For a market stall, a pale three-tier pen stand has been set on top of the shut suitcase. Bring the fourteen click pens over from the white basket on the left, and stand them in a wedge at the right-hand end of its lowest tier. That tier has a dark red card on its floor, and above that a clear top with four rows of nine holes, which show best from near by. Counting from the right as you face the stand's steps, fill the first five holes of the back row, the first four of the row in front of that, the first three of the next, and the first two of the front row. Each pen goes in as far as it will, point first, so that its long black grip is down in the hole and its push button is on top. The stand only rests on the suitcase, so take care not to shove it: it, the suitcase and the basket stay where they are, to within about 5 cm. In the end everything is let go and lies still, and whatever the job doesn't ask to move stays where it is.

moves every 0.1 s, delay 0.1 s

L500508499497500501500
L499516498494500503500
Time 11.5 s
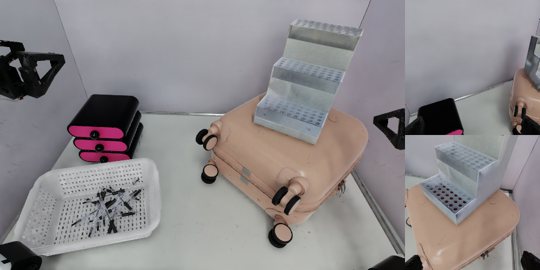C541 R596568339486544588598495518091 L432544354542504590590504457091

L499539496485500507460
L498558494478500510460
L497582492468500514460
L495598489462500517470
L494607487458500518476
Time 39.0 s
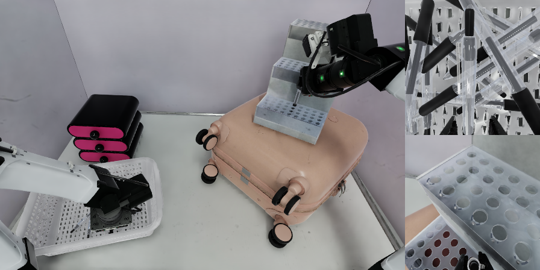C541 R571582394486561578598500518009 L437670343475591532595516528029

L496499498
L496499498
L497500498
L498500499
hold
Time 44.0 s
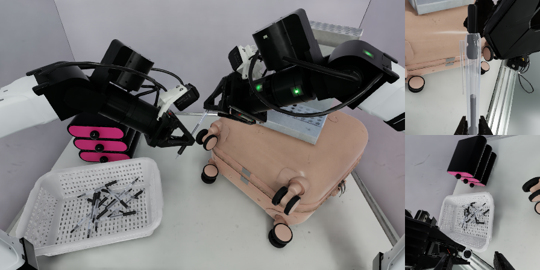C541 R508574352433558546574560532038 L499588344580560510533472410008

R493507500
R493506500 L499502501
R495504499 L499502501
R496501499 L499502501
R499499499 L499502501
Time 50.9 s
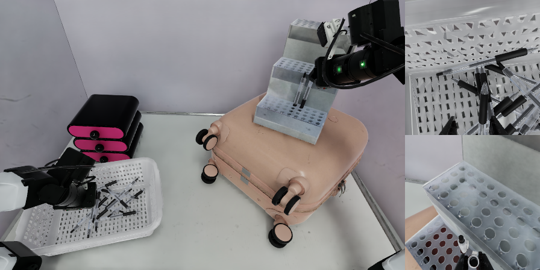C541 R575574390486557581598499518009 L419658355492585552599503510030

R503504497504501500492 L508505511502505497500
R502504498502501500492 L507506509501505498500
R502503500499501499492 L507506507501505498500
R501501501497501499492 L507507506500505498500
R501500502496501499492 L507505505500505498500
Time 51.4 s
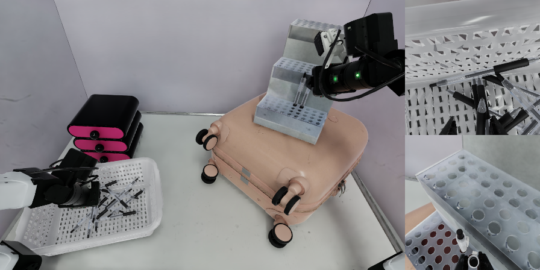C541 R575579390486557581598499518009 L419660359493584554600502509030

R500501502495501499492 L507504504500504498500
R501499501497501499492 L507502503500504498500
L506501501500504498500
R502499499 L506501500499504498500
R502499499 L505501499499504499500
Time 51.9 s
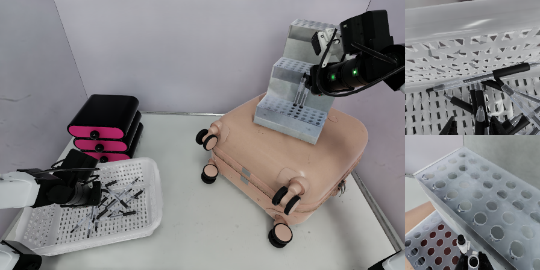C541 R575579391486560579598498518009 L420661360494584554600502509030

R502499499 L505501499499504499500
R502499499 L505501499499504499500
R502499498 L504501500499503499500
R502499498 L502500500
R502499498 L501500500
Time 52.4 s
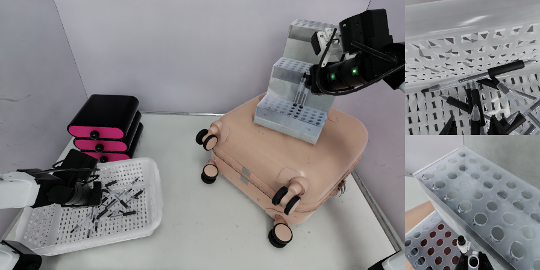C541 R575579391486561578598498518009 L421662360497584554600501506030

R502499499
R501499499
R501499499
hold
hold
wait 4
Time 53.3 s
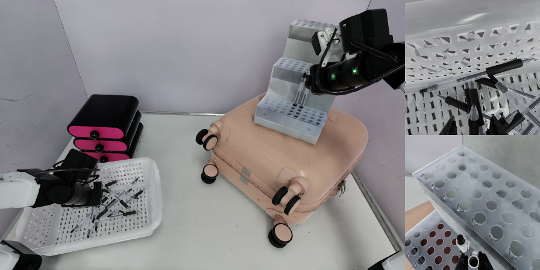C541 R575579391487561578598499518009 L421662360497584553600500505030

R501499499500500500514 L500500500500499500470
R501499499500500500507 L500500500500499500470
R501499499500500500506 L500499500500499500484
R498498500 L500499500500500500492
R497496501 L499499501500500500492
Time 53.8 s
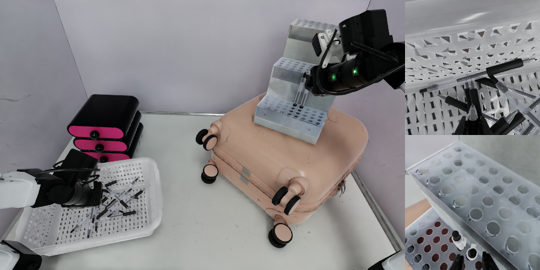C541 R576580390489562578599497517016 L421662360497585553600500505008

R497496502 L499499501500500500492
R497496502
R498495499
R498493496
R499489489 L501495499
R501484483 L501492498
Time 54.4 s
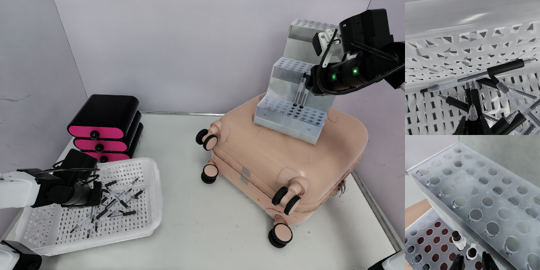C541 R576580390489562578599497517016 L421662360497585553600500505008

R499482477 L501481495
R498483473500501502500 L502470494
R486489473499504503500 L501462492
R476497475498507505500 L502461488
R462505475499512507510 L500465484
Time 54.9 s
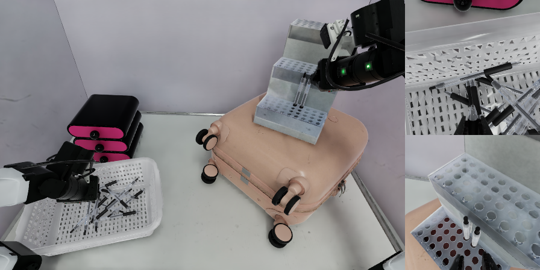C541 R572572383487559580599500516016 L421651359499583556600498505008

R454509476499516509510 L499468482497499502492
R447511476502520512508 L503467485497498501492
R445514479503523513500 L508466488497497500492
R446515481505524514500 L525462496494493491492
R446513482508525515500 L539460503491488482492
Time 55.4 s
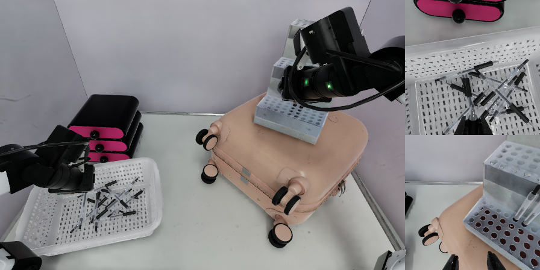C541 R550574372487556582599513507026 L425638356501584555600496504008

R447510481511524517500 L555460510484480470492
R447506481514523519500 L567463512478475460492
R448505481515520520500 L574465512470471454492
R448503482516518521500 L578466511466470452492
R451501484516515520500 L579466510460469453492
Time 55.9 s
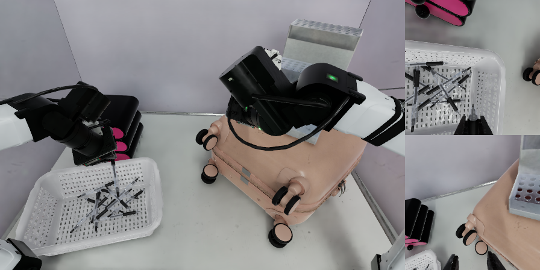C541 R522578362492543590594534491026 L449620366525588540585461535008

R454500485515513519500 L579466508455469455492
R461500487513510516500 L574467507453472461492
R466500488511509513500 L569468505453475465492
R473500490509507509500 L559472500457480472492
R477501491507506506500 L550474496460483478492
